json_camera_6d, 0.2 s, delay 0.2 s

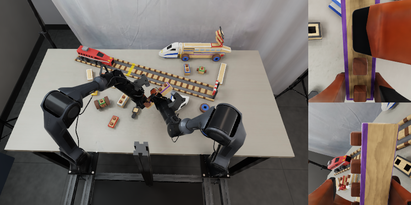R 16 -38 896, -34 -65 68, 56 44 70, 63. L -36 -1 917, 57 45 69, 33 64 -69, 31. Camera 903, -2 -50 -86
{"right": {"position": [0.016, -0.038, 0.896], "rotation": [0.753, -0.621, -0.217, 0.564, 0.439, 0.700], "gripper": 0.063}, "left": {"position": [-0.036, -0.001, 0.917], "rotation": [0.753, -0.621, -0.216, 0.329, 0.640, -0.694], "gripper": 0.031}}

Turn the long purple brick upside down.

{"right": {"position": [0.041, -0.053, 0.832], "rotation": [0.696, -0.693, -0.189, 0.574, 0.378, 0.726], "gripper": 0.063}, "left": {"position": [-0.035, -0.004, 0.913], "rotation": [0.749, -0.621, -0.233, 0.325, 0.650, -0.687], "gripper": 0.017}}
